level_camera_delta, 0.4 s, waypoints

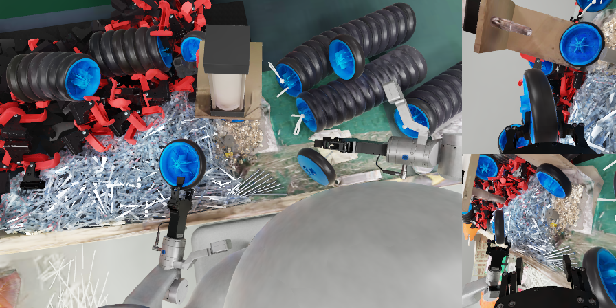R 224 712 225, -83 50 27, 56 75 34, 55. L -120 800 141, 14 -12 98, 32 94 7, 35. Camera 944, 0 96 27, 100 0 0

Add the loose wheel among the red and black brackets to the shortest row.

R439525471494504519501 L591500518512539509482
